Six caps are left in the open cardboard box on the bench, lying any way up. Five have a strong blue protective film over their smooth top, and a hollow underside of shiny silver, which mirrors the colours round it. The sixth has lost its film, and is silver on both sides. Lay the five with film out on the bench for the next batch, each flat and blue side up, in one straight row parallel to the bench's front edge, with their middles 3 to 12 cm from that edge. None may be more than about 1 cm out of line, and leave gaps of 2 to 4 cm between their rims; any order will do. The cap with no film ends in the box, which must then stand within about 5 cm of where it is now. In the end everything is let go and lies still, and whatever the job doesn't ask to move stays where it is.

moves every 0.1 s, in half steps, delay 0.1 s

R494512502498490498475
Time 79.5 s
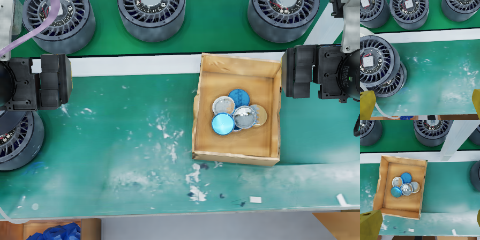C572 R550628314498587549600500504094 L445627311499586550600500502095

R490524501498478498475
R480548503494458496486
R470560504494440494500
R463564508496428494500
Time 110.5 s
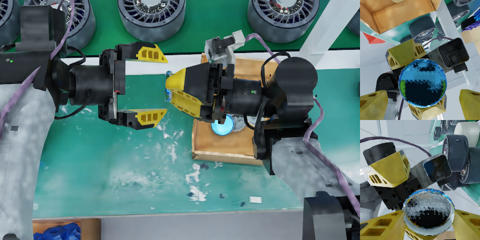C572 R493650315401500511500600499045 L493647315590541516501461592070

R506482500516502501490
R506482500516502499490
R506482500516502499490
R506484502516502499490
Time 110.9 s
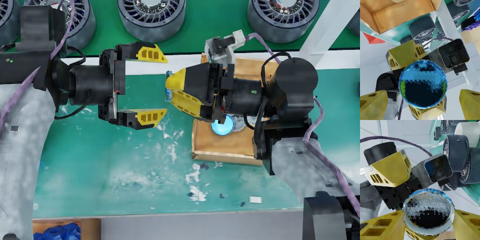C572 R493650315401500511500600499045 L493647315590541516501461592070

R506480502516502501490
R506478500518502501490
R506478500518502501490
R506480500516500501490
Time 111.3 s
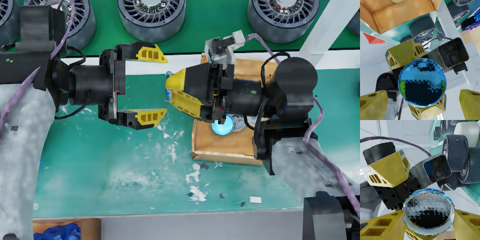C572 R493650315401500511500600499045 L493647315590541516501461592070

R506482500516500501490
R506482502516502501490
R506482502514502499490
R506484502514502499490
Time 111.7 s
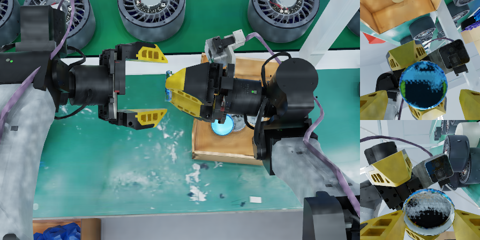C572 R493650315401499511499600500045 L493647315590541516501461592070

R506484502514502499490
R506480502516502501490
R506478502518502501490
R506478502518502501490
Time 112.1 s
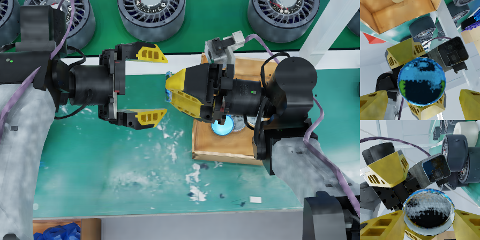C572 R493650315401500511500600498045 L493647315590541516501461592070

R506480502516502501490
R506480502516502501490
R506482502516502501490
R506482500516502499490
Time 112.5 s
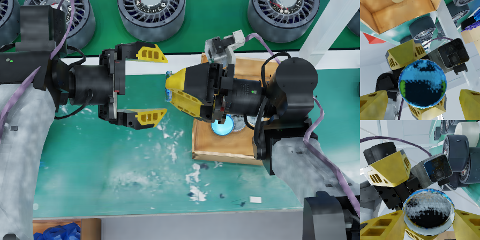C572 R493650315401500511499600499045 L493646315590541516501461592070

R506484500516500499490
R506484500514500499490
R506480502516502501490
R506478502516502501490
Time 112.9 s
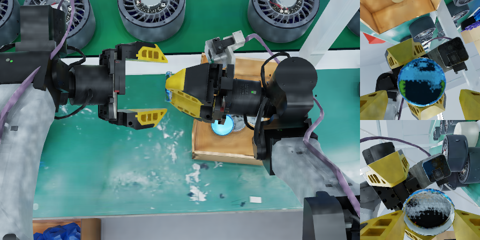C572 R493650315401500511500600498045 L493646315590541516501461592070

R506478502518502501490
R506480502516502501490
R506480502516502501490
R506482502516502501490
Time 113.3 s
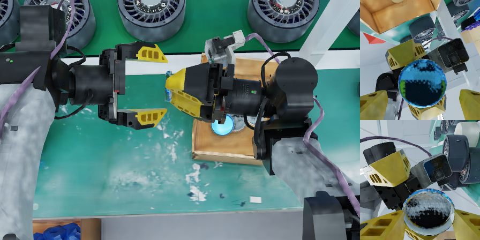C572 R493650315401500511500600499045 L493646315590541516501461592070

R506482502516502499490
R506482502516502499490
R506484500514502499490 L502502500
R506480500516502501490 L504506502
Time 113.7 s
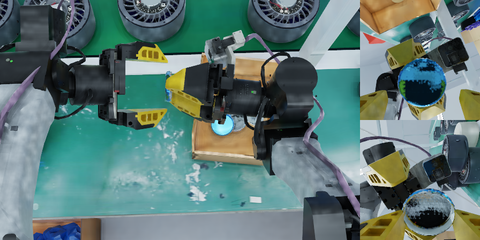C572 R493650315401500511500600499045 L493646315590541516501461592070

R506478502518502501490 L508508503
R506478500518502501490 L510512505
R506480500516502501490 L510514503
R506480500516500501490 L506516500
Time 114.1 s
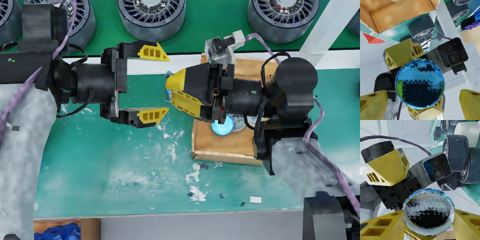C572 R493650315401500511500600499045 L493646316590540516501460592070

R506482500516500501490 L504516498
R506482500516502499490 L502518496
R506484502514502499490 L502518494496500500462
R506484502514502499490 L502518494496500500462
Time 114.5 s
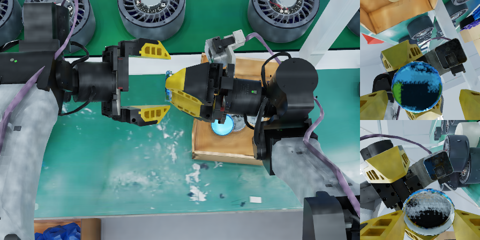C572 R493650315401500511500600499045 L494646317590540517501460592062

R506482500516500501490 L502514494498500500479
R504480496516498501490 L500508498500500500489
R504480496516498501490 L500510498500500500489
R504480494516498501490 L500510498500500500489
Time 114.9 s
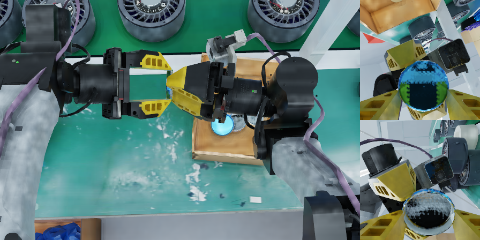C572 R493650315401500513500600499045 L494647316590540516501461592044

R504480494516498501528 L500510498
R504480496516498499528 L500510498
R504480496518498499519 L500510498
R504482498516498499500 L500510496
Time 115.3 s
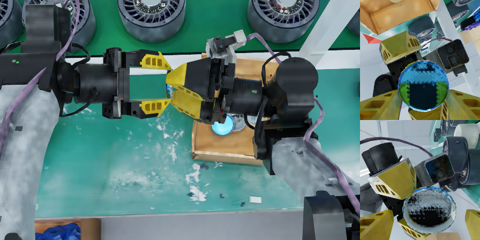C572 R493650315401500512500600498071 L494647316590540516501461592044

R530480504520500499494 L486508495500500502490
R553480510524504498494 L470508494502502504490
R553490544545514485500 L473524478507506516490
R535500572562522474500 L482540465510512531490
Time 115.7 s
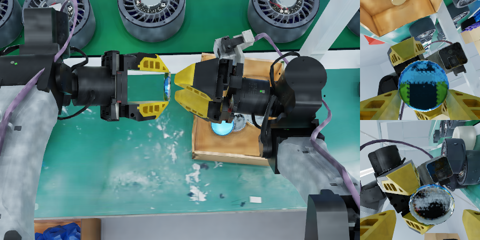C572 R498651317401500514500600500066 L492649316590541517501460592044

R518506593576526465500 L493552449513516541490
R515520601581532459500 L496560440515518547490
R518540595578528449500 L494560437517518549490
R518548587576522441500 L490560443517518551490
